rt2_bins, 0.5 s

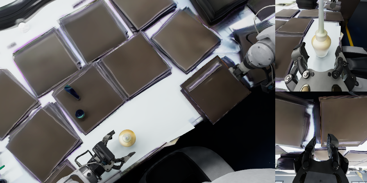R 285 -419 49, -1 1 -100, -5 100 1, 36. L 316 99 72, 16 -95 -25, -99 -17 1, 91. Camera 281 63 963, 17 -12 -98, -57 -82 0

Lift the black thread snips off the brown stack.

0 141 153 157 140 141 106 149 137 168 143 137 132 144 149
